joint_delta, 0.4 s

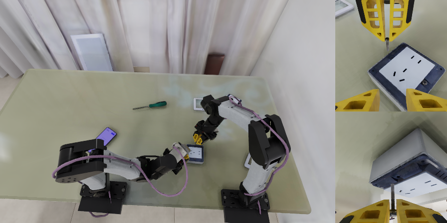R joints 26 107 73 -65 -30 71, 232 -102 78, -34 40 -85, -74 -67 -2, 6. L joints -76 89 27 31 -26 -14, 162 -36 88, 61 -64 -46, -73 -69 -1, 23. Camera -128 18 895, 54 4 -84, 7 -100 0

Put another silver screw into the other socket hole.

R500499494489487509494 L500500500500500500501
